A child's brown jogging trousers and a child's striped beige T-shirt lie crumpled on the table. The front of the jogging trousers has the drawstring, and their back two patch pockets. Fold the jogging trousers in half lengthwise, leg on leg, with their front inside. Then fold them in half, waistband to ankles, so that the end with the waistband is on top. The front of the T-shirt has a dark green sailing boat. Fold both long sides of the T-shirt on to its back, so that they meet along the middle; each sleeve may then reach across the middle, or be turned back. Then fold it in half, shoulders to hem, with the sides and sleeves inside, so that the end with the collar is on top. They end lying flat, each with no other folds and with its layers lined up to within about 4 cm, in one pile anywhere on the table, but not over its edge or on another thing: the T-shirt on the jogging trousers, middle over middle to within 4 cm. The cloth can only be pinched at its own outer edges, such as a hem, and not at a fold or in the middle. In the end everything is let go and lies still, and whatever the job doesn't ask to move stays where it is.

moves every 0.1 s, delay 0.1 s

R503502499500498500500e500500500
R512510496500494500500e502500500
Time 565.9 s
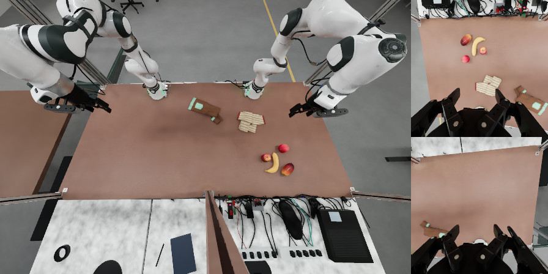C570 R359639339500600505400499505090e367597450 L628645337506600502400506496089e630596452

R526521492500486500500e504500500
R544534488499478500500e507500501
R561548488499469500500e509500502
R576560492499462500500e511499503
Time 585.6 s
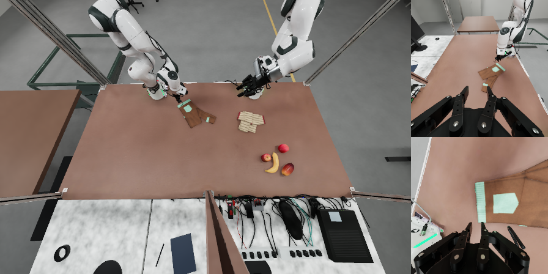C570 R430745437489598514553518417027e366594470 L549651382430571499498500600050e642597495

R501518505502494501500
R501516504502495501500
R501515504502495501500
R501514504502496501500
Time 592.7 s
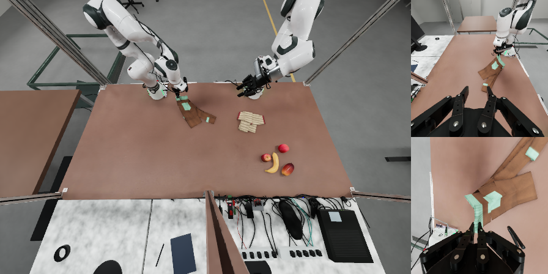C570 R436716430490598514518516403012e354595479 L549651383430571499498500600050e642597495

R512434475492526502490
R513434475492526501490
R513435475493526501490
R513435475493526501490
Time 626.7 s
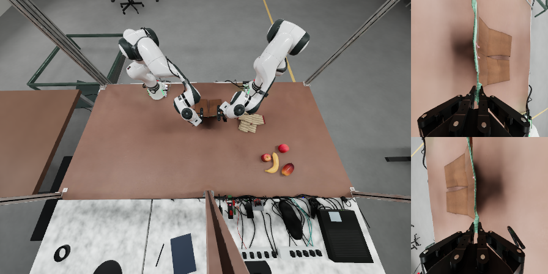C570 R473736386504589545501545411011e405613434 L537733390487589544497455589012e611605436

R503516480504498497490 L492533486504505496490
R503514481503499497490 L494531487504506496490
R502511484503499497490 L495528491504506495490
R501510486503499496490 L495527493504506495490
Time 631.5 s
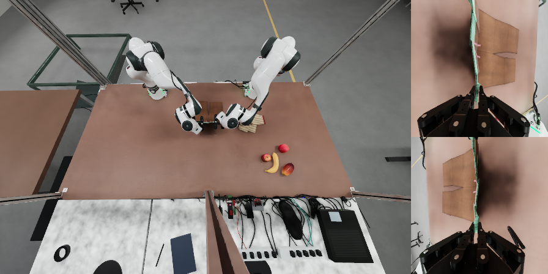C570 R475744378506587549505549413011e409621426 L535745382493587549501451587012e606616423

R495458535495501501490 L499462536495498501490
R493451541494501502490 L499456542495498501490
R491447544493500502490 L498451548494497501490
R490443548491500502490 L498447552494497502490
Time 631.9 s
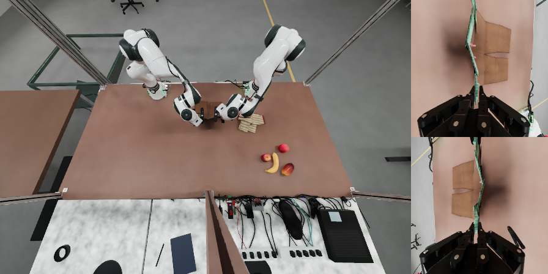C570 R476731389507588546504546411011e403611436 L535734392495589544501456590012e609607434

R490440550490500502490 L497444554493497502490
R490439551490500502490 L497442554493497502490
R490438550490500502490 L497440555493497502490
R491438548490501502490 L497437556493497502490
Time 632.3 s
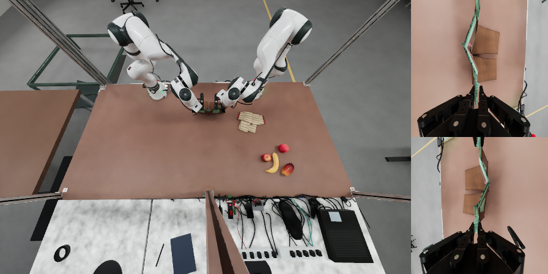C570 R475713404507591540504540408011e391600450 L535719406495593537501463593012e615598454

R490438547489501502490 L498435556493497502490
R490438547490500502490 L497434556494497502490
R490438546490500502490 L497433556494497503490
R490438546489500502490 L496432556494498503490
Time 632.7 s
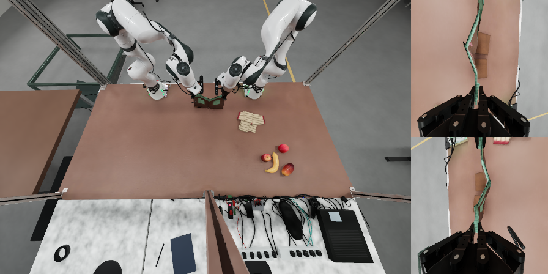C570 R475695420508594532504532405011e376595463 L535702421496596529499471596012e623594475

R491438545489501502490 L495432557494498503490
R492438545489501502490 L494432558494499503490
R492438544489501502490 L494432559494499504490
R493438544489501502490 L493431560495499504490
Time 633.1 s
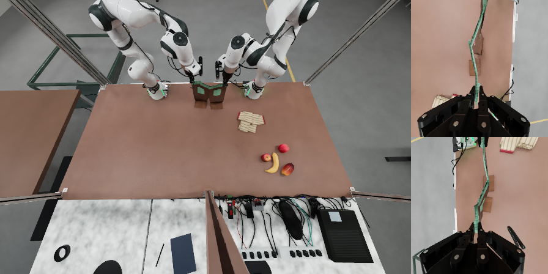C570 R474676437508597525504524403011e363594473 L536685435496598519498481598012e633596493

R495455527491501502490 L492446545498499504490
R497453527491501502490 L491445546498500504490
R498453529491502502490 L490445549499500504490
R500447537490502503490 L489440557499500503490
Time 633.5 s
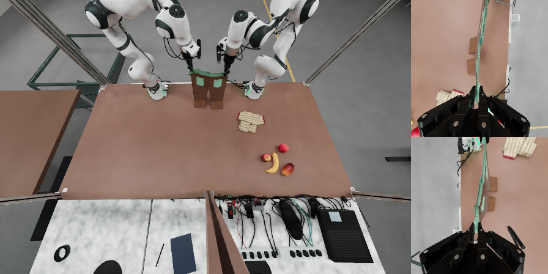C570 R472663450509598518504518402011e354595480 L536671447496599510497489599012e641600504

R500446543490501502490 L489439563498501503490
R500448545490501502490 L490441566498501503490
R500456541491501501490 L491450563499501503490
R500463536492502501490 L493457560500501503490
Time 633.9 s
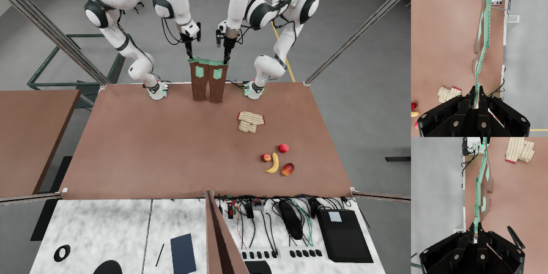C570 R472650466508599511504511401011e351596483 L535658462496600504496496600012e645603509

R501472525493502502490 L493466548502501503490
R501477525494502502490 L494471548502502503490
R501480528494502502490 L494473551503502503490
R502483521495502501490 L495477544503502503490
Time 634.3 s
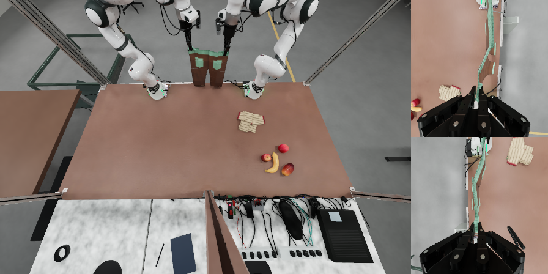C570 R471644478508599507504507400011e350597485 L534651474495600499496501600012e647606513

R502485524495502501490 L496479547503502503490
R501487526495502501490 L497481549503502503490
R501489518496502501490 L498483542504501502490
R501490519496501501490 L498485541504501502490
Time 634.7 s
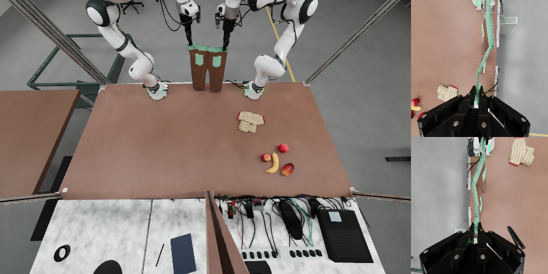C570 R471642488508600504503504400011e349597486 L533650484495600497496503600012e649607514

R502491517497501501490 L498486539505502502490
R502491514497502501490 L498486536505502502490
R502491514497502500490 L498486535505502502490
R503491513 L499485533505502503490
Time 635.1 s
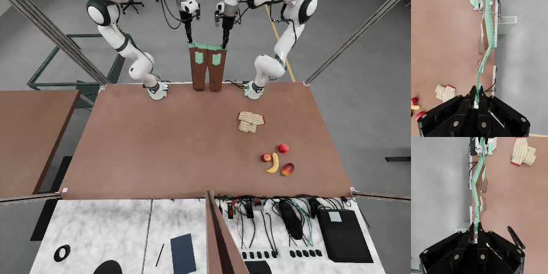C570 R470643494507600502504502400011e349598487 L533651491495600496496504600012e650608515

R504491511 L499484531505502503490
R504490508 L500484528505502503490
R505490506 L499484526505502503490
R505490506 L499484526505502502490
